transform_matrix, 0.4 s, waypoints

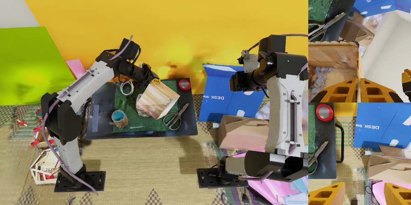R 267 -351 492, 47 -2 -88, 0 -100 2, 43. L 338 -38 433, 1 -79 -61, 41 -56 72, 2. Camera -153 -20 1021, 56 0 -83, -2 -100 -1
right matrix: 0.884 0.002 0.467 0.267 0.011 -1.000 -0.018 -0.351 0.467 0.021 -0.884 0.492; gripper: 0.043
left matrix: 0.913 0.408 0.007 0.338 0.254 -0.555 -0.792 -0.038 -0.319 0.725 -0.611 0.433; gripper: 0.002

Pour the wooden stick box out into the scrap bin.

right matrix: 0.882 0.003 0.472 0.267 0.013 -1.000 -0.017 -0.350 0.471 0.021 -0.882 0.492
left matrix: 0.925 0.380 -0.010 0.333 0.216 -0.548 -0.808 -0.041 -0.313 0.745 -0.589 0.442; gripper: 0.000
